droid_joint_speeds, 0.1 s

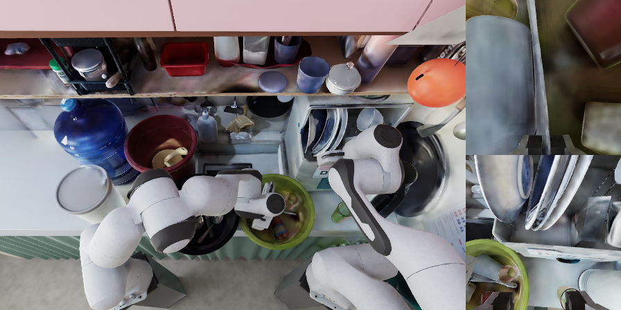R joints -45 -55 -7 -159 -6 120 43, 326 -391 403, 27 2 -96, 9 -100 0, 39. L joints -11 33 4 -117 33 149 60, 285 -138 68, 31 8 -95, -91 31 -27, 6. Camera -135 -12 1233, 51 0 -86, 0 -100 0

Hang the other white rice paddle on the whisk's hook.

[0.00, 0.00, 0.00, 0.00, 0.00, 0.00, 0.00, 0.51, 0.10, -0.15, -0.13, -0.01, -0.20, -0.17, 0.22, 0.98]
